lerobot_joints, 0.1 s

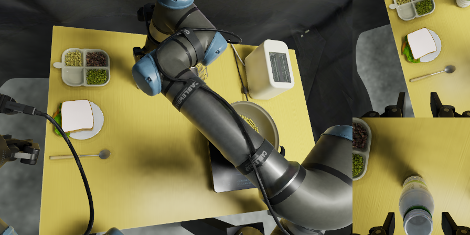R joints -51 -128 -62 -81 91 24, 659 62 182, 0 0 -100, 26 -97 0, 62. L joints -50 -63 -112 -87 79 -307, 375 375 354, 25 -7 -96, -26 -97 0, 35. Camera 292 199 874, 24 -28 -93, -7 -96 27
{"right_j1.pos": -50.8, "right_j2.pos": -127.7, "right_j3.pos": -62.0, "right_j4.pos": -81.1, "right_j5.pos": 91.2, "right_j6.pos": 23.9, "right_grip.pos": 70, "left_j1.pos": -50.4, "left_j2.pos": -62.7, "left_j3.pos": -111.8, "left_j4.pos": -86.9, "left_j5.pos": 79.3, "left_j6.pos": -306.7, "left_grip.pos": 40}

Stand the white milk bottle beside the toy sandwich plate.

{"right_j1.pos": -50.8, "right_j2.pos": -127.7, "right_j3.pos": -62.0, "right_j4.pos": -81.2, "right_j5.pos": 91.2, "right_j6.pos": 23.9, "right_grip.pos": 24, "left_j1.pos": -50.4, "left_j2.pos": -62.7, "left_j3.pos": -111.8, "left_j4.pos": -86.9, "left_j5.pos": 79.3, "left_j6.pos": -306.7, "left_grip.pos": 40}
